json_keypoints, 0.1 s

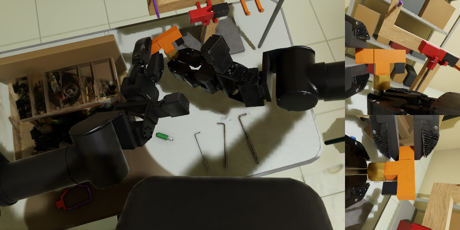R 466 -58 104, 67 53 -52, 63 -78 1, 12. L 485 1 165, 89 -39 -24, -38 -36 -85, 26. Camera 156 24 780, 23 -5 -97, -23 -97 0
{"right": {"points": [385.8, -121.9, 166.8, 455.6, -45.4, 104.0, 475.7, -70.2, 104.4]}, "left": {"points": [378.0, 47.3, 193.4, 476.2, -7.3, 145.4, 493.8, 9.3, 184.4]}}

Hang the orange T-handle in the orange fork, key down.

{"right": {"points": [385.4, -120.8, 167.5, 458.9, -49.0, 104.8, 471.6, -64.5, 105.0]}, "left": {"points": [378.2, 47.2, 194.0, 473.5, -10.1, 139.7, 496.8, 11.8, 191.4]}}
